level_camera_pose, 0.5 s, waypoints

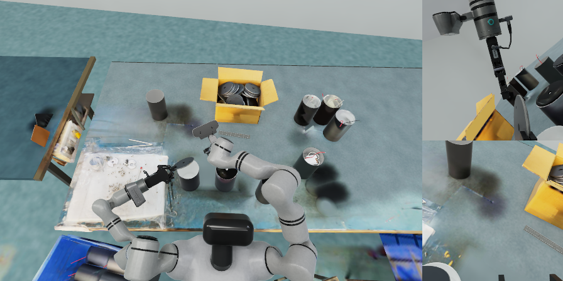R 30 915 535, -4 85 53, 90 -20 39, 63. L -145 955 449, 84 0 54, 39 70 -60, 3. Camera 1189, 1 85 53, 100 -2 0
R507729384496585553590480539063 L464739362584500554539570440003

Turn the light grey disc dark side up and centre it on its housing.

R507729384496585553590480539064 L464746362584500554510598485000
